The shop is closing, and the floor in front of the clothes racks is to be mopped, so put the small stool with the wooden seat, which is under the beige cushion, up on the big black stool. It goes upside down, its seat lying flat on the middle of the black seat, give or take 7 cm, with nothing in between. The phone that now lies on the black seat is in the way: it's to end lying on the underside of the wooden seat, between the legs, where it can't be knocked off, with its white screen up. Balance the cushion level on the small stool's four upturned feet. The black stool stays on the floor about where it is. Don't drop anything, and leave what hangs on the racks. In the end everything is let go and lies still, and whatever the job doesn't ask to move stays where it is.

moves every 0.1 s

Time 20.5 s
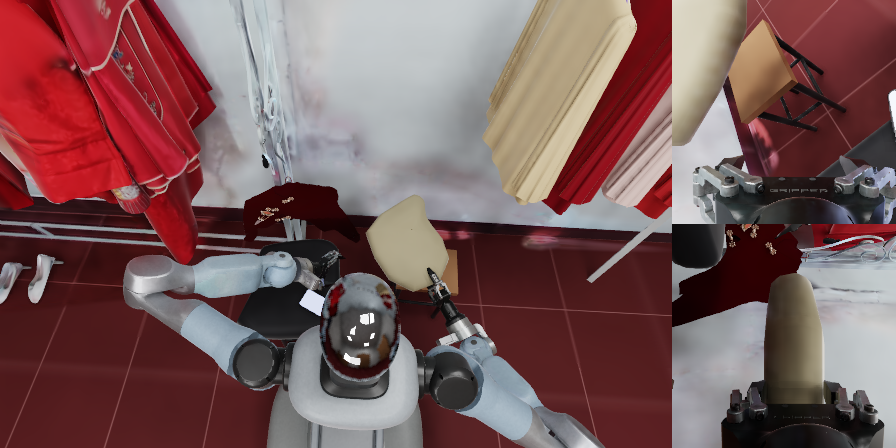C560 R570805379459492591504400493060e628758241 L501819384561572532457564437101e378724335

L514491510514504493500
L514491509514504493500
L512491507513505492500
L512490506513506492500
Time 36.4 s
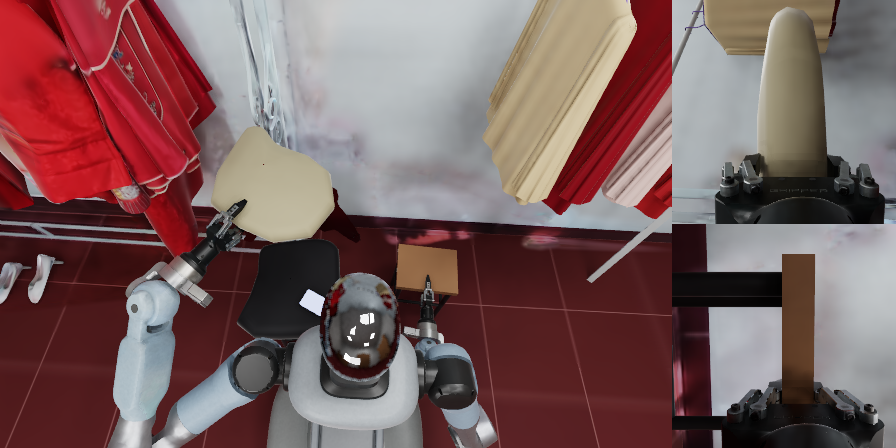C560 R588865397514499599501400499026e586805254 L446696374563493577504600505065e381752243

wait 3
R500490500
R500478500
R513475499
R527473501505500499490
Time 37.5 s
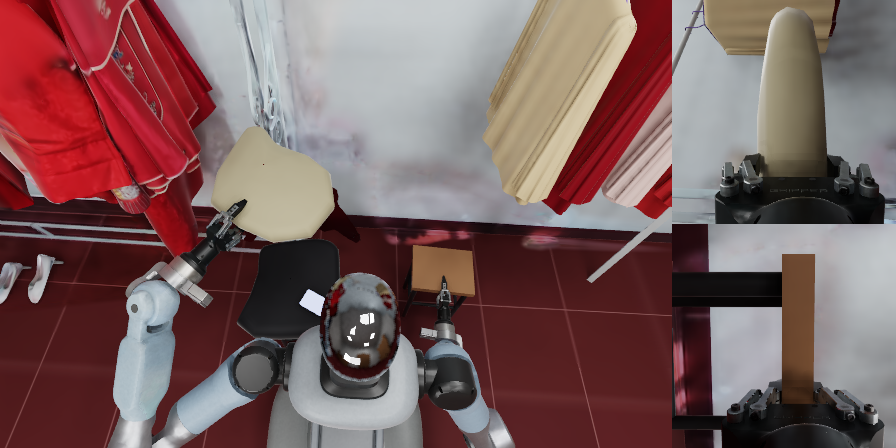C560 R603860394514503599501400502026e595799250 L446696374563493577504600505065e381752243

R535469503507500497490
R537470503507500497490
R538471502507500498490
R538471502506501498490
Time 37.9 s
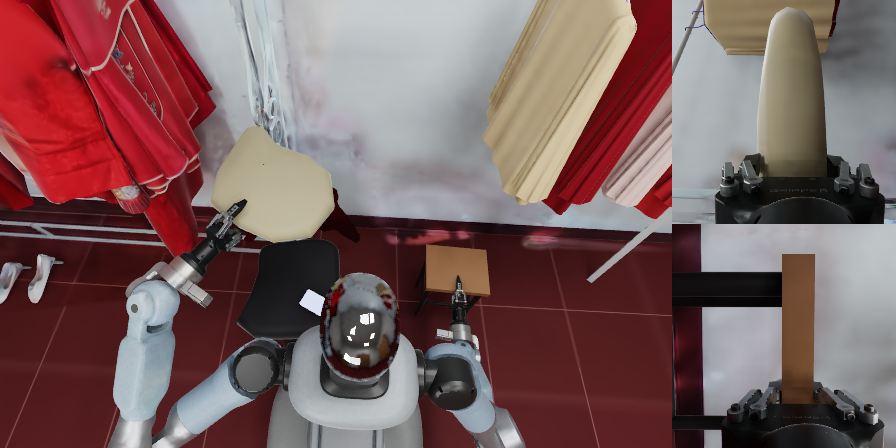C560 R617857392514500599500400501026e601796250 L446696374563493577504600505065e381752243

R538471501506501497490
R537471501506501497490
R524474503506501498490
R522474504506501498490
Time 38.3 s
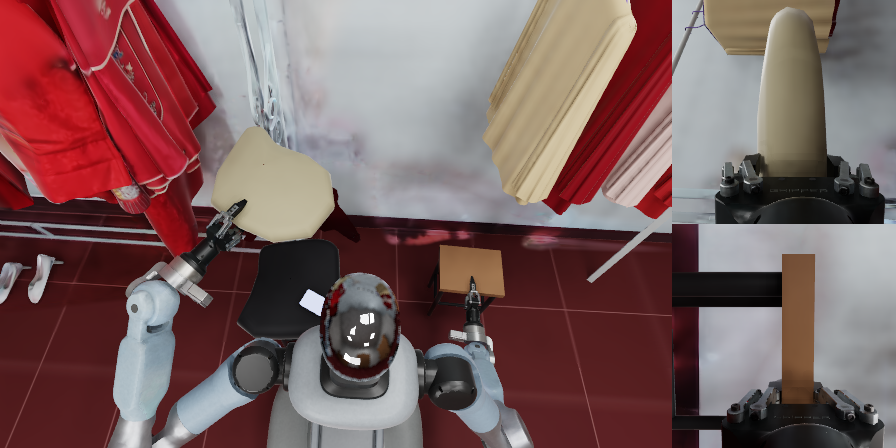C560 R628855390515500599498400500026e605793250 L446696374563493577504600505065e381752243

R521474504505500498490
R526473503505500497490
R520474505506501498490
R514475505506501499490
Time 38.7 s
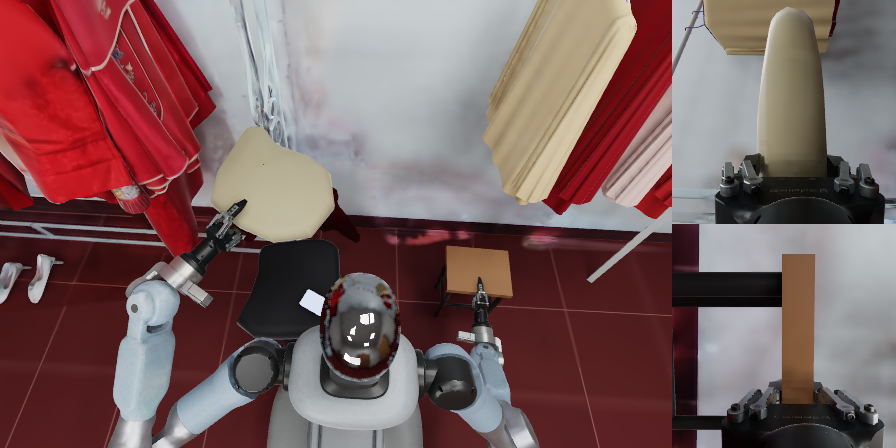C560 R634854389515500599497400501026e607792250 L446696374563493577504600505065e381752243

R512475505506500499490
R515474505506500498490
R516474505506501498490
R513475506506501498490
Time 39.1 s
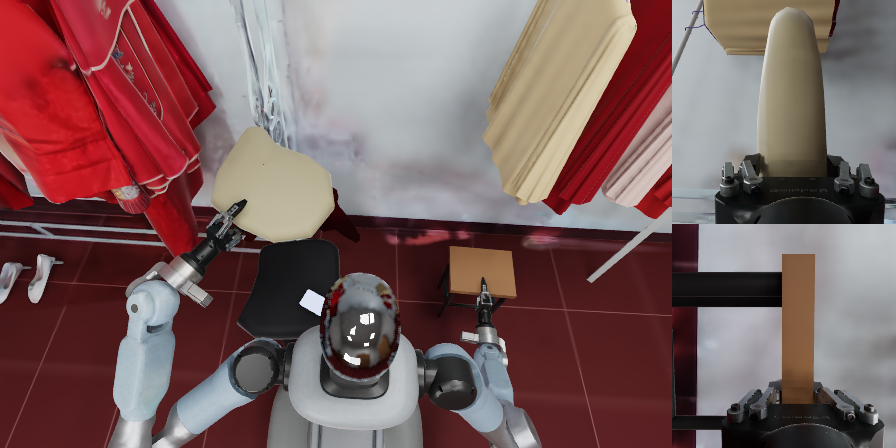C560 R637853389515500599496400501026e608791250 L446696374563493577504600505065e381752243

R511475506506500498490
R511475506506500498490
R512474507506500498490
R510474507506501499490
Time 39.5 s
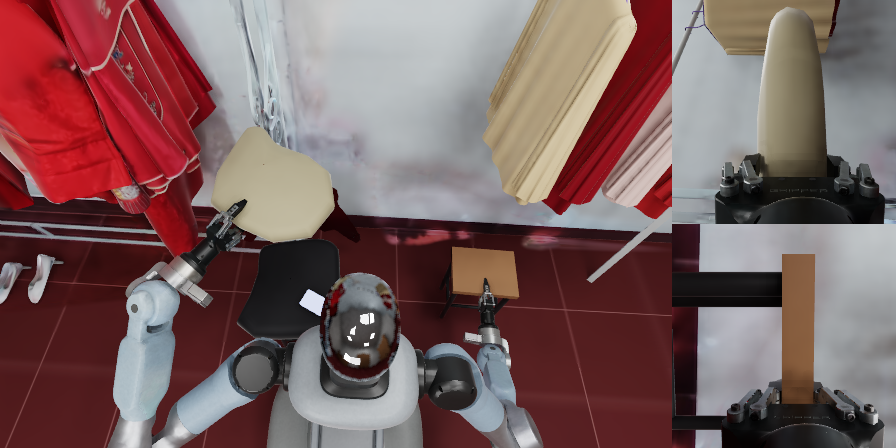C560 R640853388514500599496400501026e609790250 L446696374563493577504600505065e381752243

R507474508506501499490
R505475508506500499490
R504477508506500499490
R505477508505500499490
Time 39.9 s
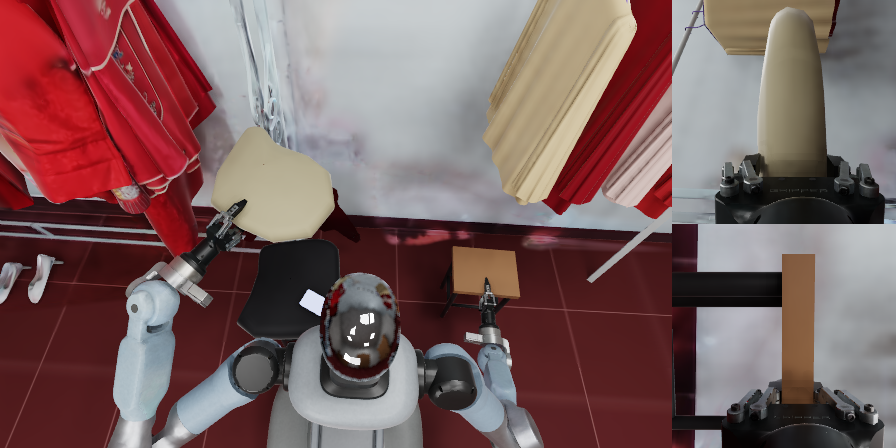C560 R640852388514500599496400500026e609790250 L446696374563493577504600505065e381752243

R505477508505500498490
R503480507505500499490
R502489504503500500490
R500496502
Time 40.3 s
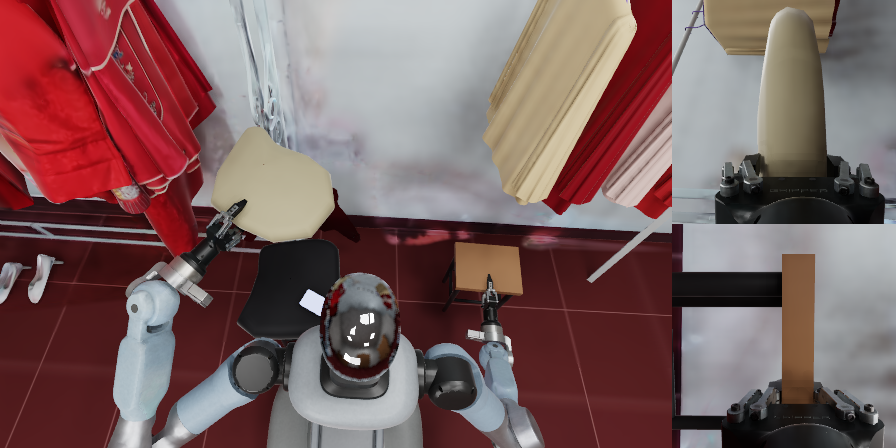C560 R641847390514496599495400496026e610790251 L446696374563493577504600505065e381752243

R500497501
R500497501
R500498501
hold
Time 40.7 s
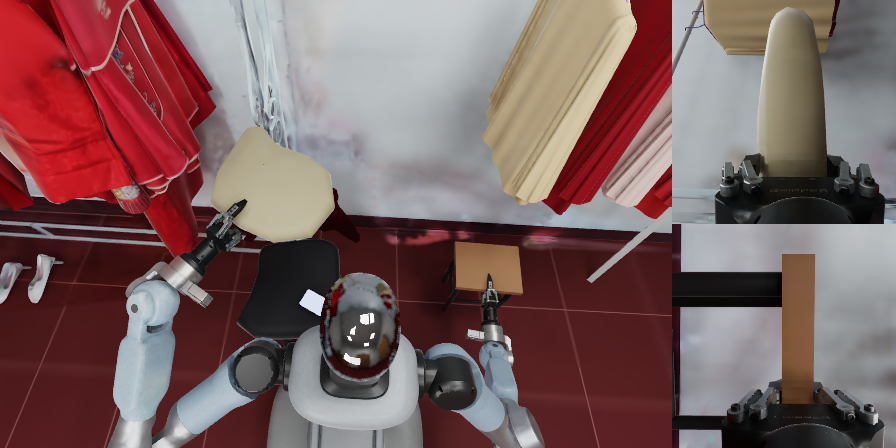C560 R641847390514495599495400496026e610790251 L446696374563493577504600505065e381752243

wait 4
R501500501e500500500
R502499503e502499502
R504498507499501501490e506497504
R506497512498501502490e509495507
R505497516497501503490e512494509
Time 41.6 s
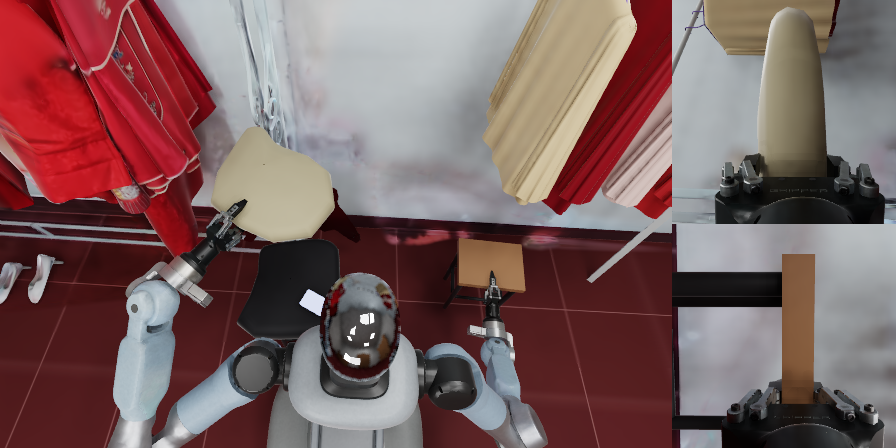C560 R644845393517497599498400497026e612788253 L446696374563493577504600505065e381752243

R504496520497501504490e514492511
R505496522497501504490e516490514
R506496523496501505490e518488515
R507497523494501506490e520485515
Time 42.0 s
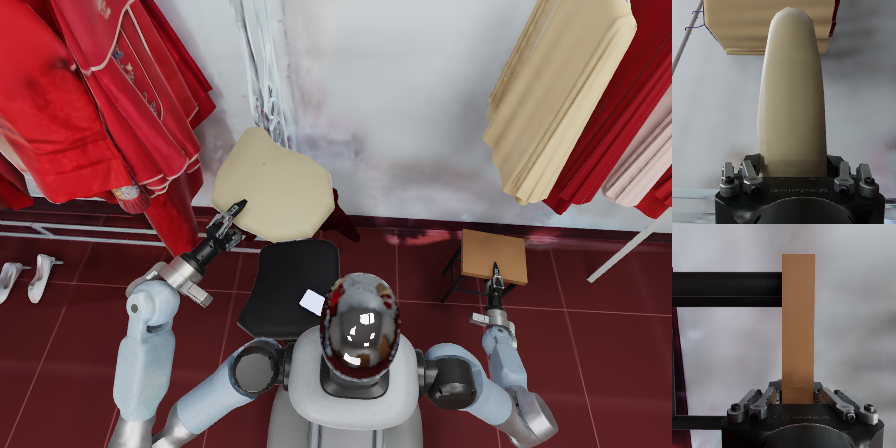C560 R649844402520503598505400502026e619784259 L446696374563493577504600505065e381752243

R508498523493501506490e521482516
R508499522492501507490e521480517
R508501520491501508490e521478518
R508503517490501508490e522475518
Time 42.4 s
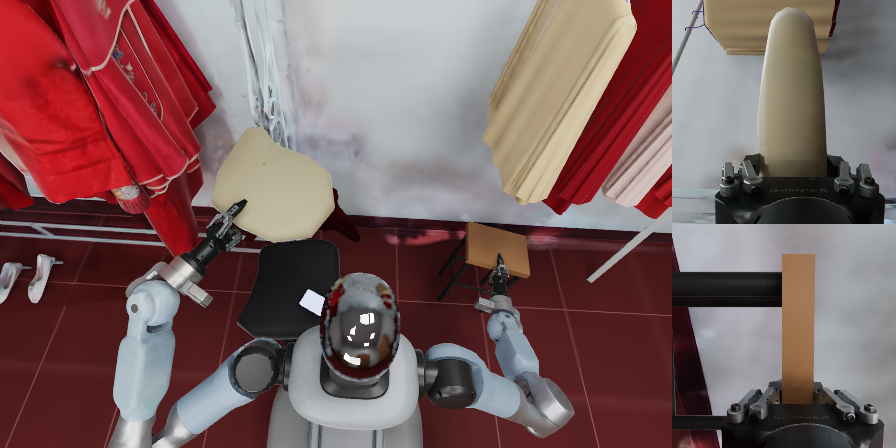C560 R654844410523517596518403513026e628775265 L446696374563493577504600505065e381752243

R509506512488502508490e521472518
R511508507487503509490e521469516
R511509501486503510490e520466515
R511510494485503510490e518464513
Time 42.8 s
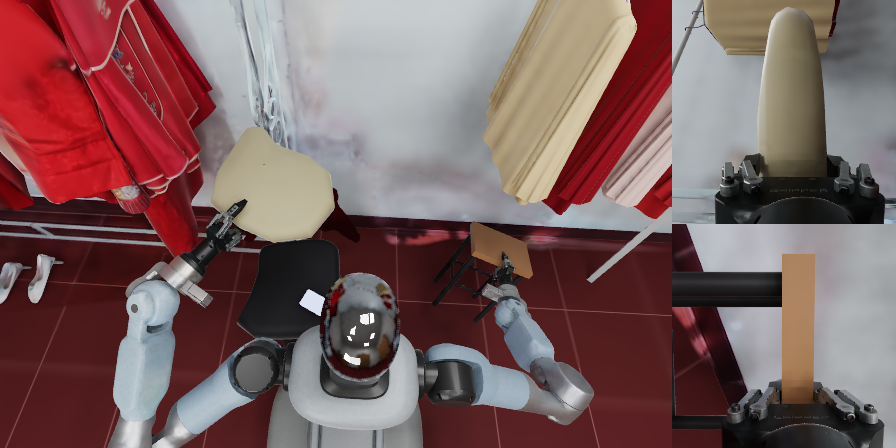C560 R660847411525538589534411529026e636762272 L446696374563493577504600505065e381752243

R513511487484504510490e517462511
R515512479483506511490e515460510
R515511470482507512490e513457507
R514509462482508512490e511456504
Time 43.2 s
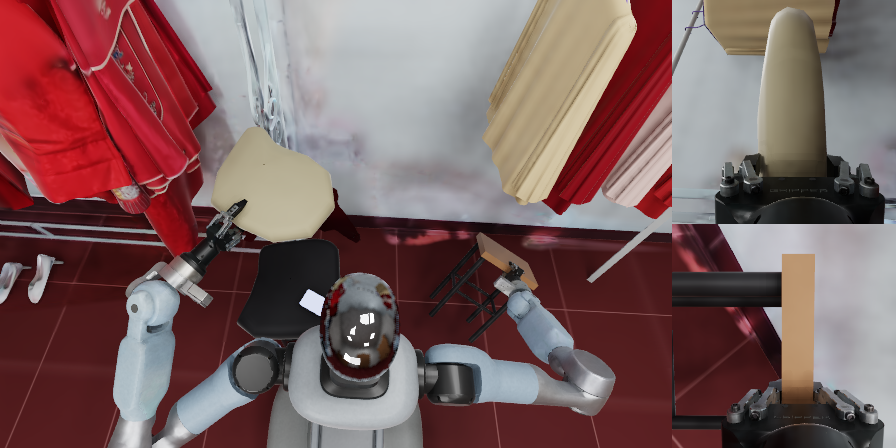C560 R665852401524563574554428543026e642745275 L446696374563493577504600505065e381752243

R513507455482509513490e508456501
R512505448482510514490e505456499
R509502443483512515490e503456496
R507497439484513516490e500457493
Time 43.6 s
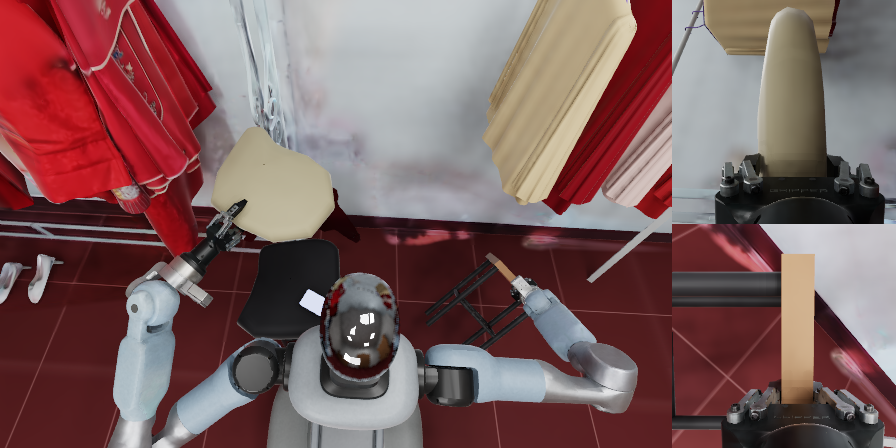C560 R669852380519583552576453546026e644727275 L446696374563493577504600505065e381752243

R502493437485514517490e498458490
R498490437486515518490e496459488
R492487437488516519490e494461487
R487484438490517519490e492463484
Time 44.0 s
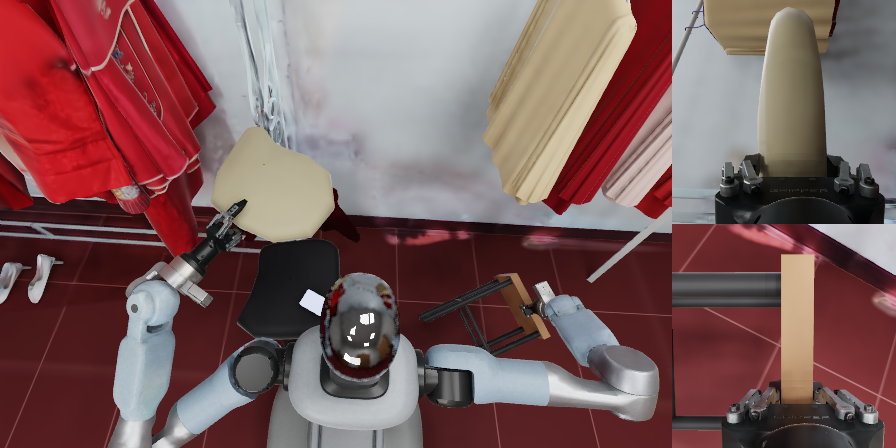C560 R667847356506594534594483530026e642711270 L446696374563493577504600505065e381752243

R484479445492517519490e490466482
R480476451494517520490e489469482
R477474457496517520490e488471482
R476473463498517520490e487474482
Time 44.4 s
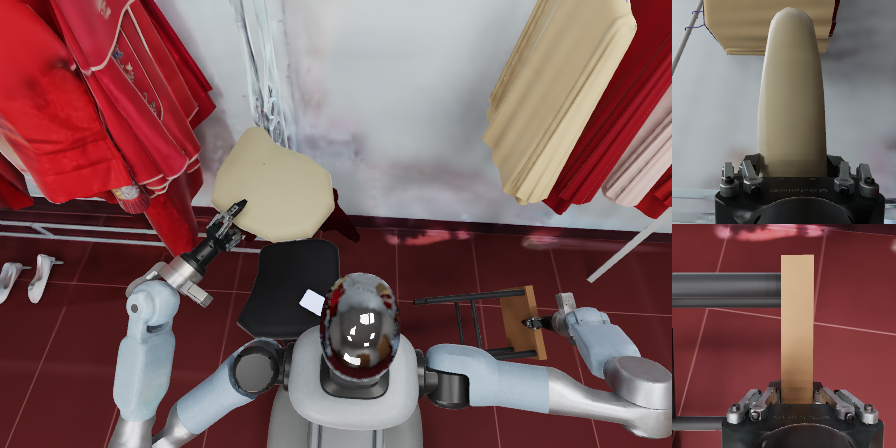C560 R659836339490595529599510505026e637698262 L446696374563493577504600505065e381752243

R476472470500517519490e487477482
R477472476501516518490e486480482
R478472481503514518490e487483483
R479472486504514517490e487485485
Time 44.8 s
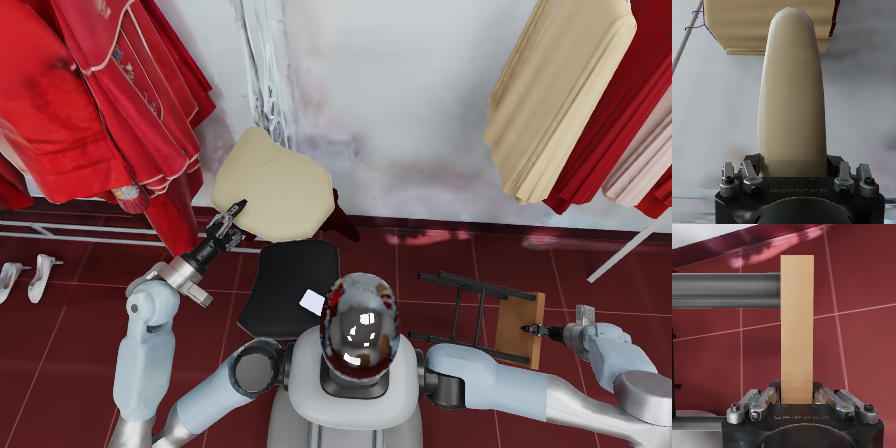C560 R652824331476590536593532482026e632690254 L446696374563493577504600505065e381752243

R482472490504513515490e488486486
R484474493505511513490e489489488
R486478495505509512490e491492490
R488481497505507511490e493494492
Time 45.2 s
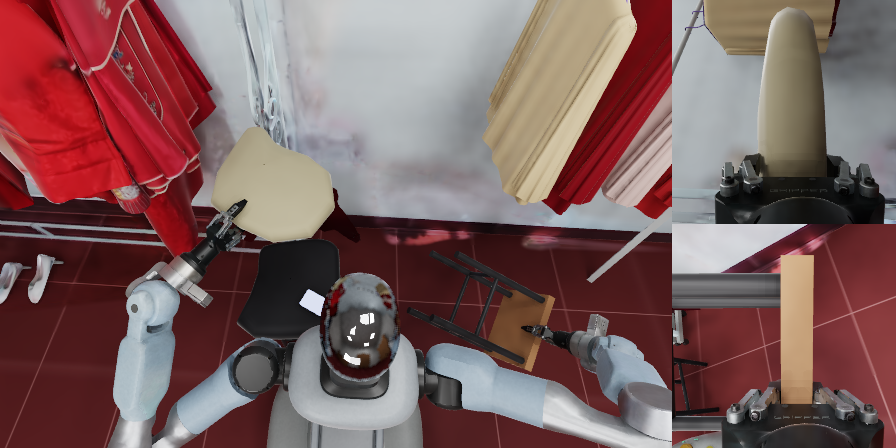C560 R648816329470585544584545470026e628685249 L446696374563493577504600505065e381752243

R491485498504505508490e495496495
R493489499503503506490e497497497
R494493500502501505490e499499500
R494495500502500504490
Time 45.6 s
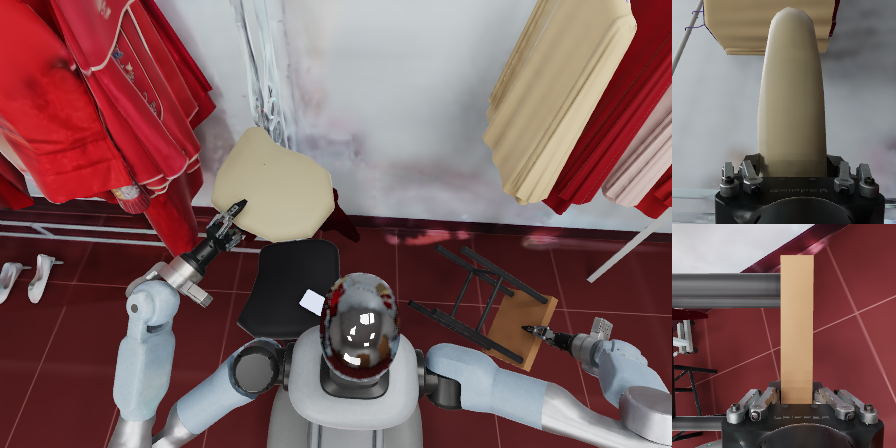C560 R647814329469583547582548468026e626684248 L446696374563493577504600505065e381752243

R495495501502500504490
R495495501502500504490
R495495501502500504490
R497497500
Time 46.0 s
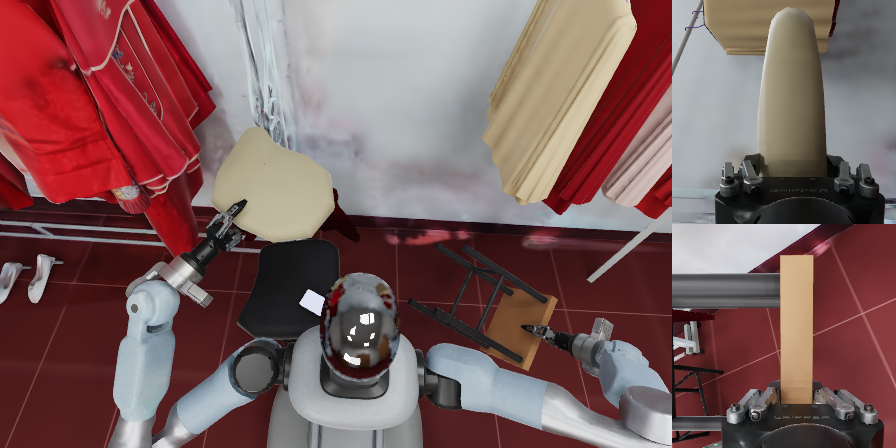C560 R646813329467581548580551469026e626684248 L446696374563493577504600505065e381752243

hold
hold
hold
hold
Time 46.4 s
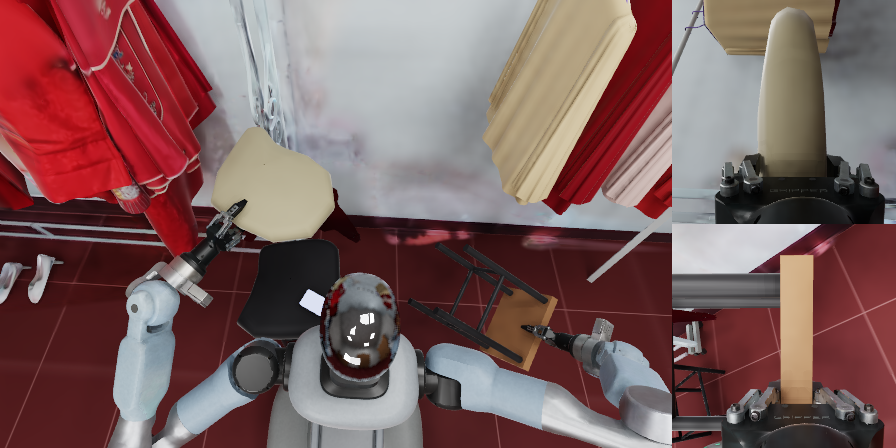C560 R646812329467581548580551469026e627684248 L446696374563493577504600505065e381752243

hold
R486501507502500503490
R473503514503500505490
R465503517504499507490
R465502517504499507490
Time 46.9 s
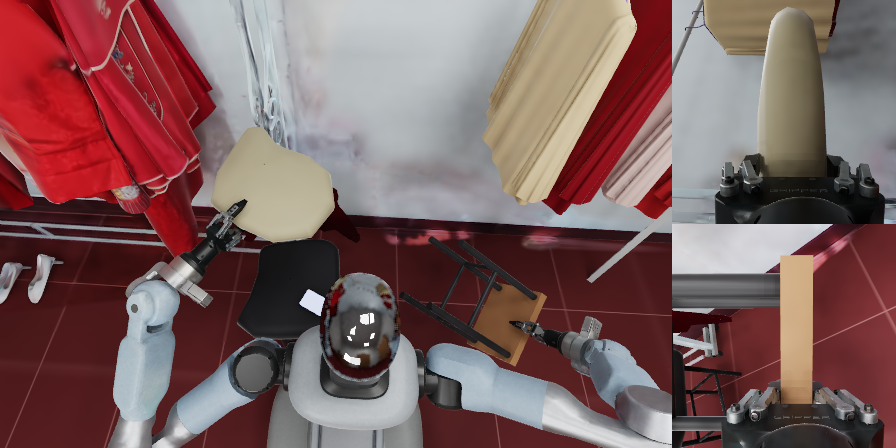C560 R636813334461576551576558471026e628686249 L446696374563493577504600505065e381752243

R467501517503499506490e505503506
R467501517503499506490e505503507
R465500517503499507490
R464500517503499507490
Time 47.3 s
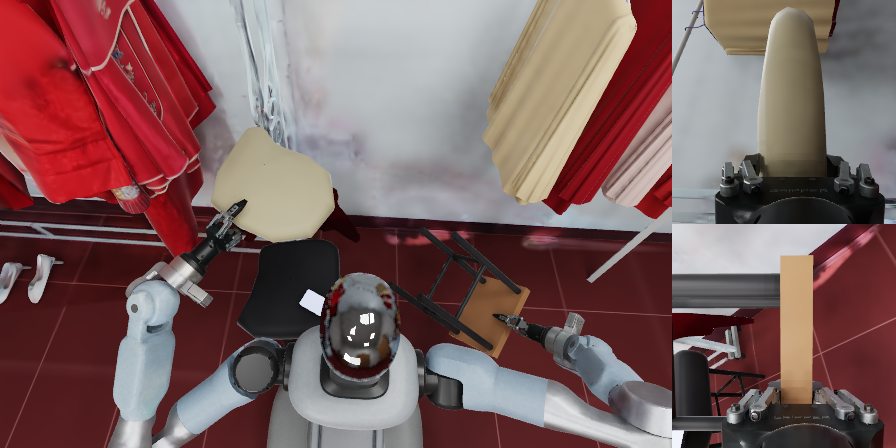C560 R624814340455571554570566473026e630688251 L446696374563493577504600505065e381752243

R465499517503499506490
R465498518504499507490
R464497518504499507490
R464497517503499507490
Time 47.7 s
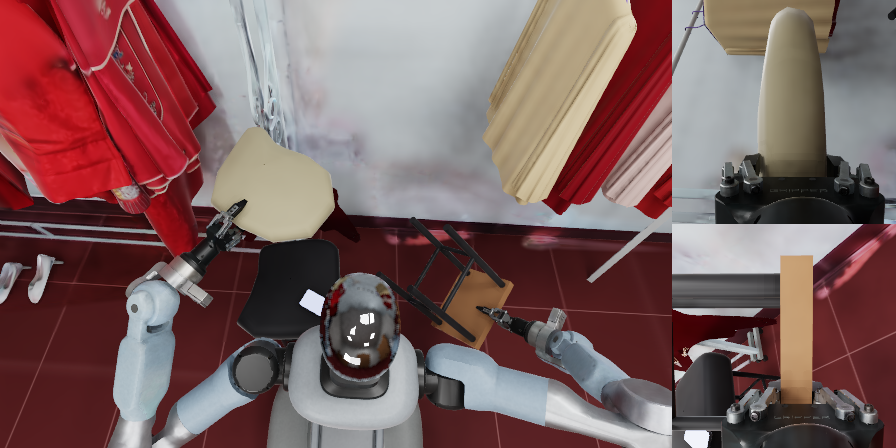C560 R611814346449564557564573476026e632692252 L446696374563493577504600505065e381752243

R463497516502498507490
R462496517503498507490
R462494517503498507490
R461493517503498507490
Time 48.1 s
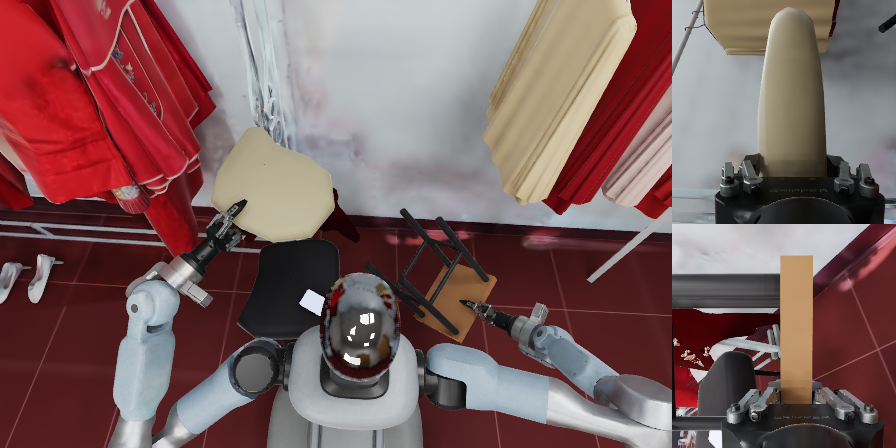C560 R598813352443558558558579478026e635696254 L446696374563493577504600505065e381752243

R461494517503498507490
R461493517503498507490
R461492516503497506490
R460492516503497506490
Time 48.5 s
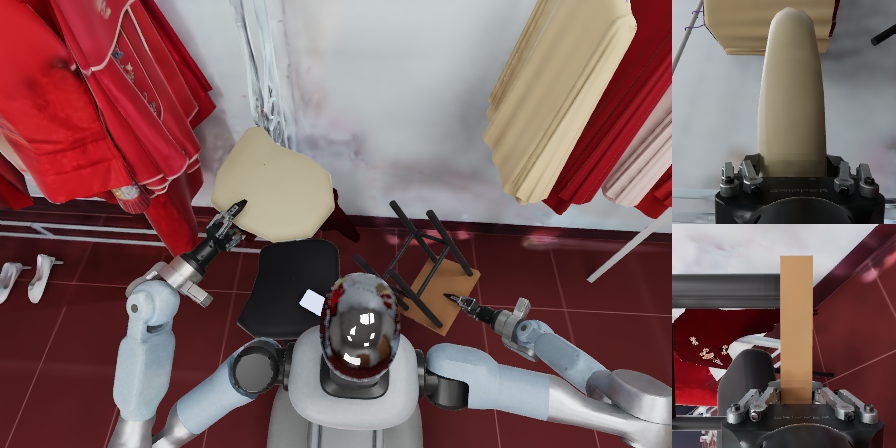C560 R585813358438552559551584481026e637701257 L446696374563493577504600505065e381752243

R460491515503497507490
R459491514503497507490
R458491514503497506490
R459491514503497506490
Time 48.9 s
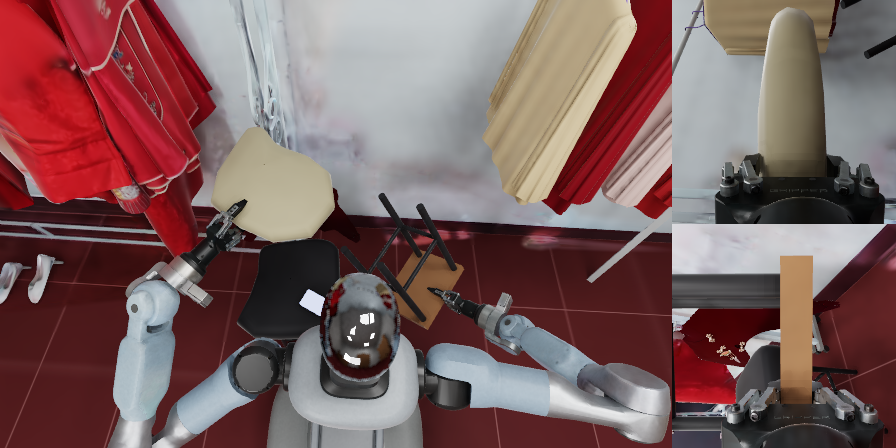C560 R572812363433546559545588483026e640708262 L446696374563493577504600505065e381752243

R457490513503496507490
R457490513503496507490
R458490512503497506490
R458489511503497506490
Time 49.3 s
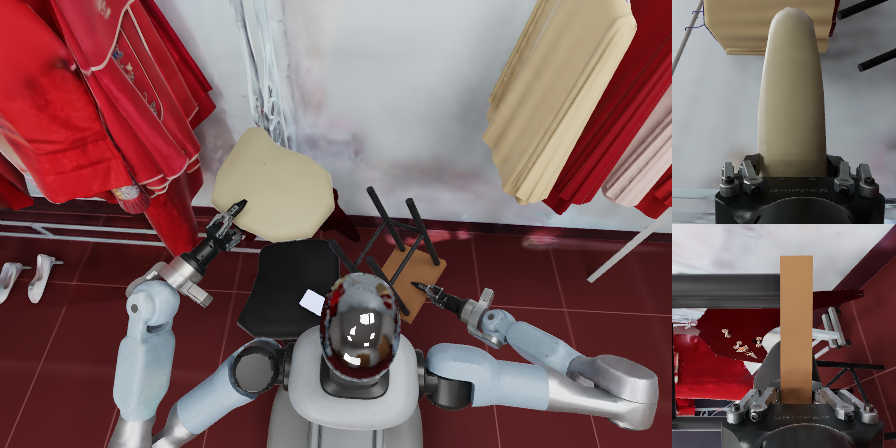C560 R558811368429540558538591485026e643716267 L446696374563493577504600505065e381751243

R456490510503496506490
R456490509503496506490
R456490509502496505490
R456490509502496505490
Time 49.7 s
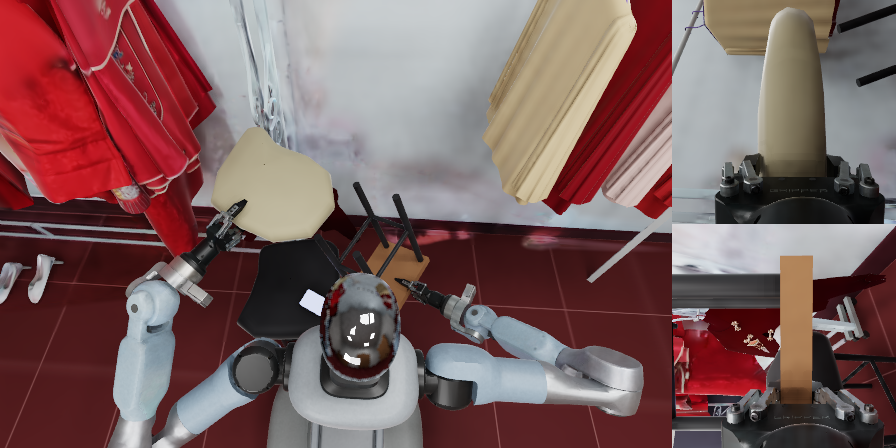C560 R545812372426535557533593486026e644726274 L446696374563493577504600505065e381751243

R457488509503496505490
R456488508503496505490
R455490508503496505490
R455490506503495505490
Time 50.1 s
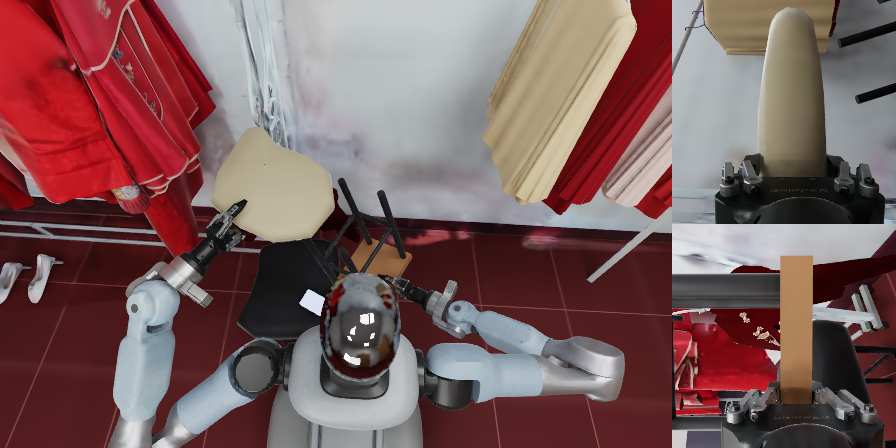C560 R530812375422531555529595487026e644736283 L446696374563493577504600505065e381751243

R456490506502496505490
R458491508502497504490
R459490507503496504490
R457489505503496504490
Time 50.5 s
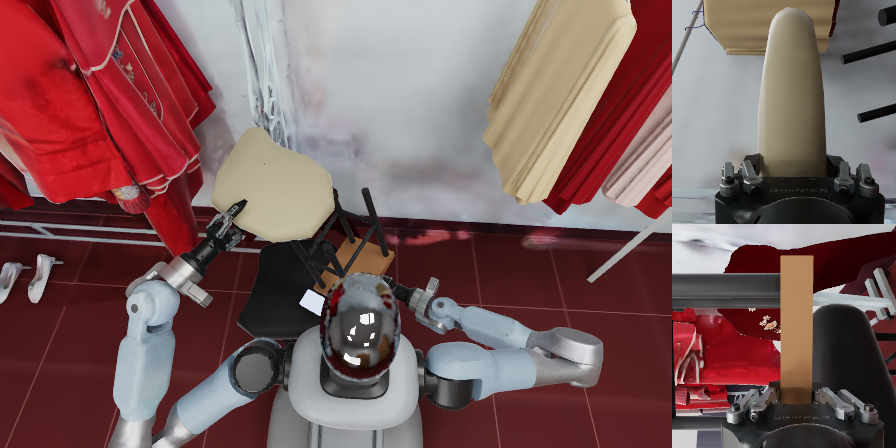C560 R516813378420528553525596487026e641747291 L446696374563493577504600505065e381751243

R456490506503497503490
R457490505503496503490
R457489504503496503490
R457490504502497503490
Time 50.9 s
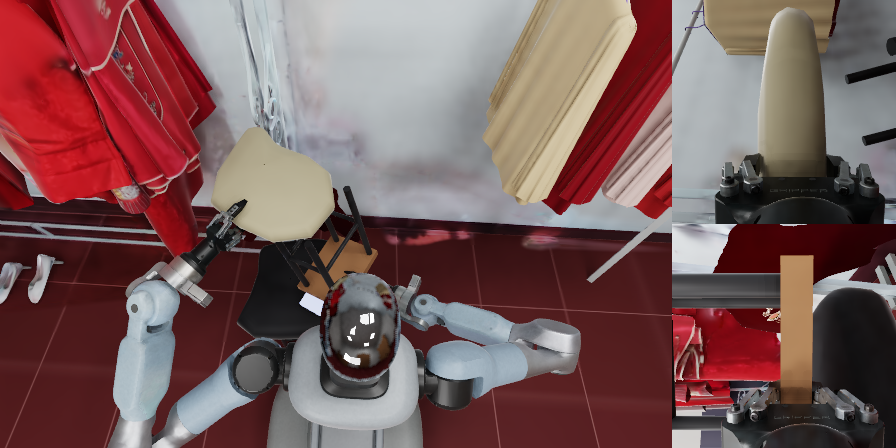C560 R502815380419527552524596487026e636757300 L446696374563493577504600505065e381751243

R457489503502497503490
R456488502503496503490
R456488503503496503490
R457489502503497503490
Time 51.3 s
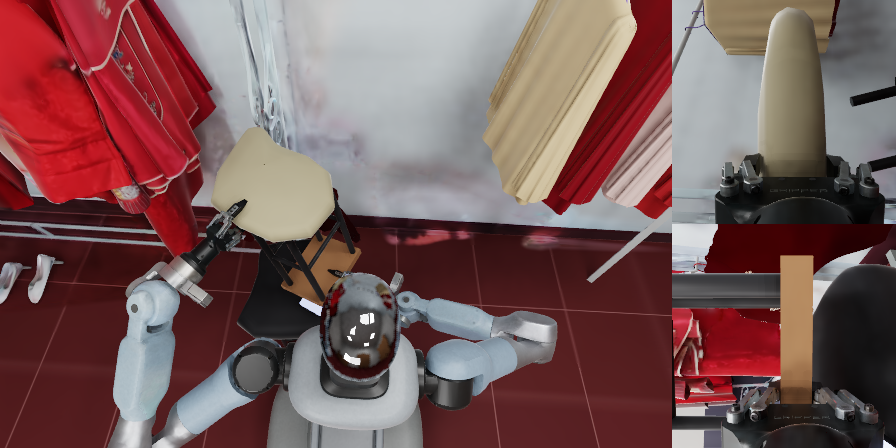C560 R488816382418526550522597486026e629767309 L446696374563493577504600505065e381751243

R457490501502497503490
R456490500502497502490
R457489499502497502490
R457487500503497502490
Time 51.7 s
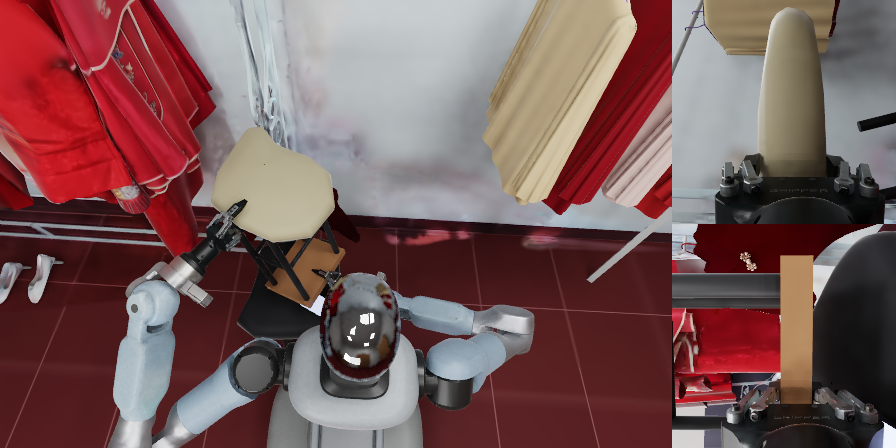C560 R473818383417526549521596485026e619776317 L446696374563493577504600505065e381751243

R456486500503497502490
R457486499503497502490
R459487499503497502490
R461488499503497502490
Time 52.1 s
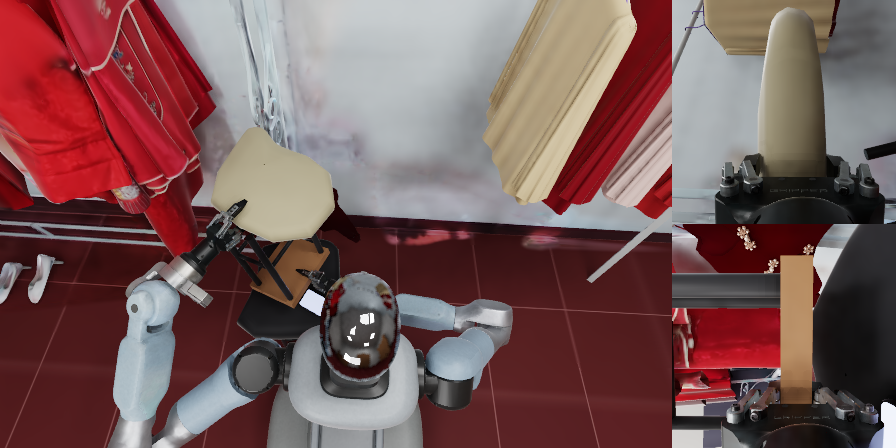C560 R460819384417527548521596484026e609782323 L446696374563493577504600505065e381751243

R473487498503498502490
R478491498504498502490
R479495499504498502490
R480495496503497502490
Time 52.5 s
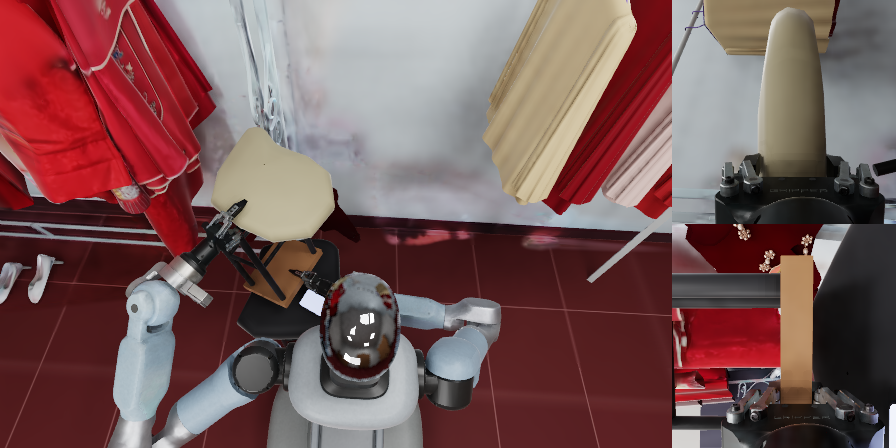C560 R454823385417528548522596484026e604785325 L446696374563493577504600505065e381751243

R484494495503497503490
R487492496503498503490
R488492495503498502490
R488491494504497502490
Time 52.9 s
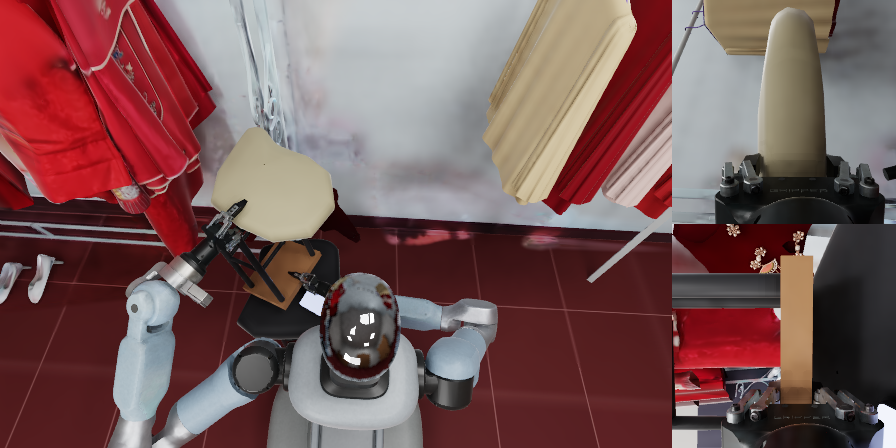C560 R453827385417528548522596483026e602787325 L446696374563493577504600505065e381751243

R488489495504497503490
R488489495503498503490
R488489495503498503490
R487488495503497503490
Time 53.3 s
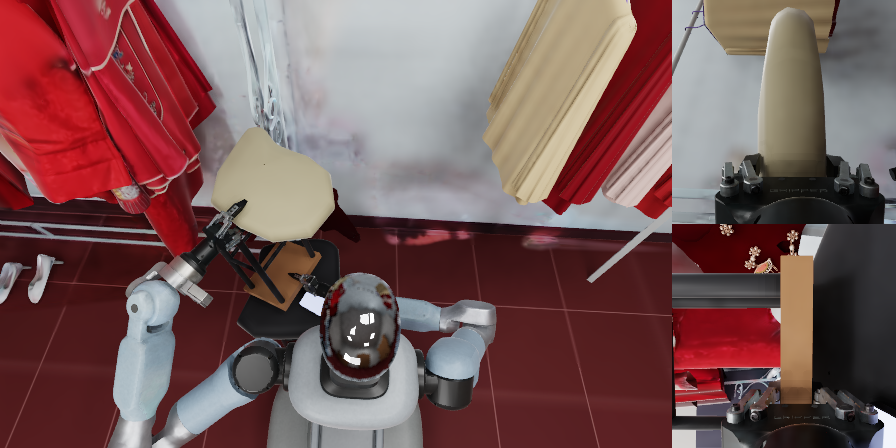C560 R453829385417528549522596483026e601787325 L446696374563493577504600505065e381751243

R488486495504497503490
R488485495504497503490
R489484495503497503490
R489484495503498502490
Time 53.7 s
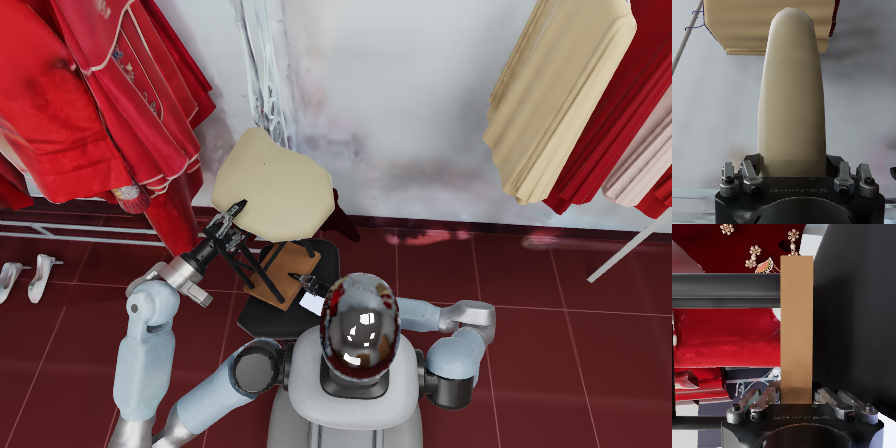C560 R453830385417527548522596484026e601788325 L446696374563493577504600505065e381751243

R489484495503498502490
R489483494503497502490
R490485495502498502490
R494489499
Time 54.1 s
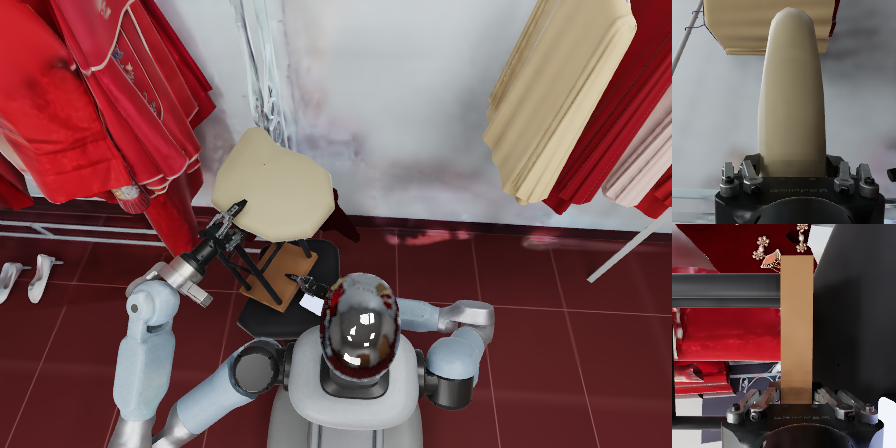C560 R450827383415525547521597486026e600788325 L446696374563493577504600505065e381751243

R498494502
R501498502
R501498502
hold
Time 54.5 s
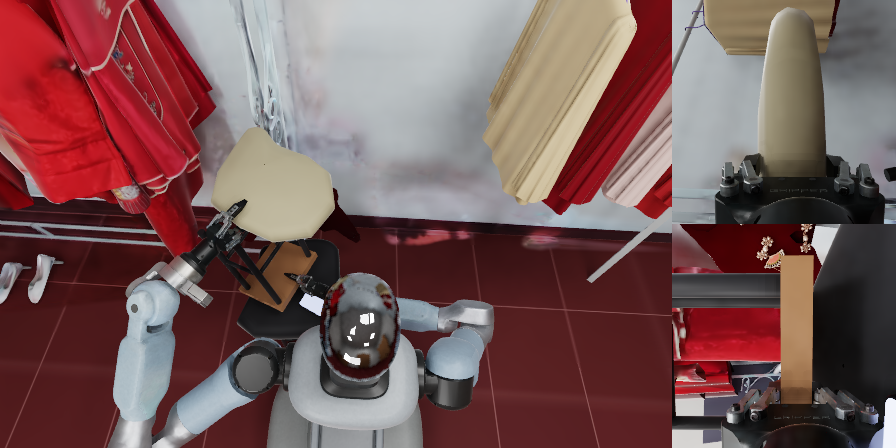C560 R450826383415524547520597487026e600788325 L446696374563493577504600505065e381751243

hold
hold
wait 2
R503502505
R507503510500501500490
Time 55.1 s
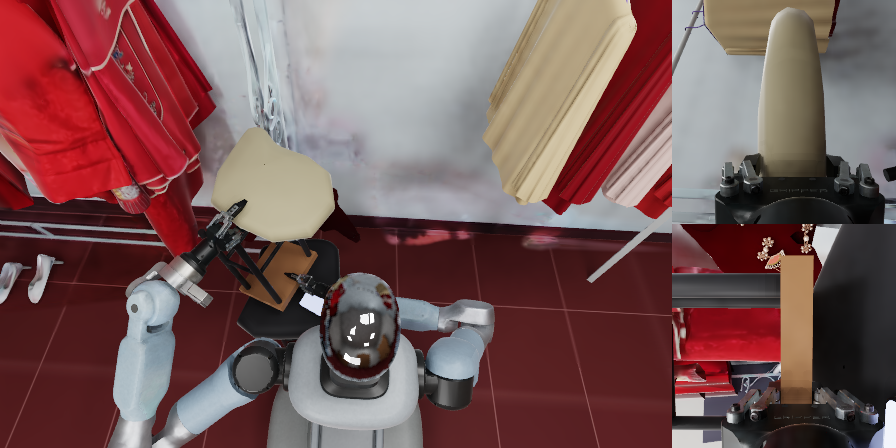C560 R451826384415524547521597487026e600788325 L446696374563493577504600505065e381751243

R510504515
R510504516500502500490
R507505512
R505505508500502500490
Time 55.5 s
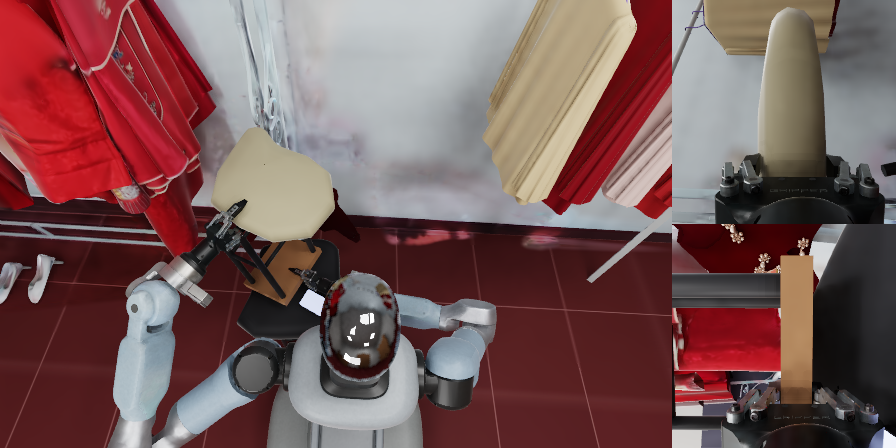C560 R454827389417525549521597486026e601787325 L446696374563493577504600505065e381751243

R503506504
R502507502
R500506500496500495514
R498504499493499490514
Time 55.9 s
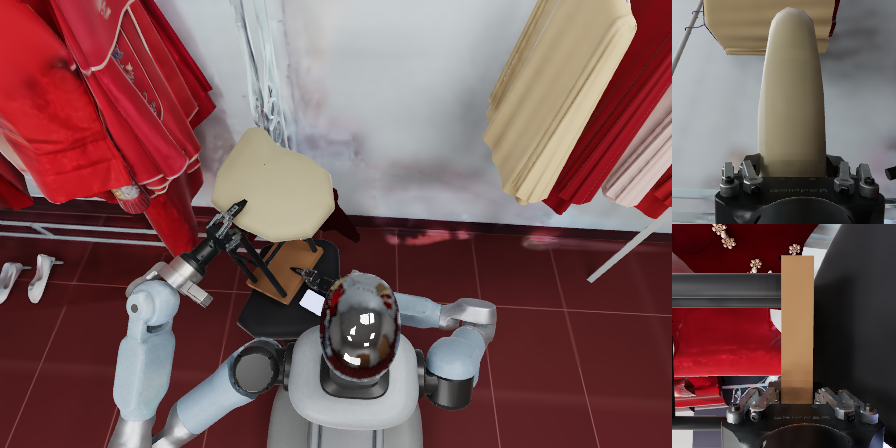C560 R454828390418530549525595484032e601786327 L446696374563493577504600505065e381751243

R498500499492499488526
R502508497490500485517
R506516495489500484521
R507518494489500484514
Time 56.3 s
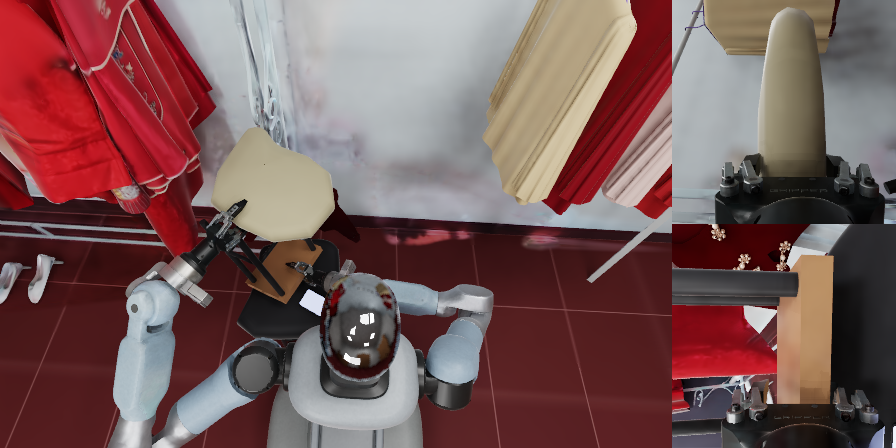C560 R454827390425549544542587473060e598781335 L446696374563493577504600505065e381751243

R511520493489501484513
R512519493490500484507
R515519492490500485500
R517518492491501487500
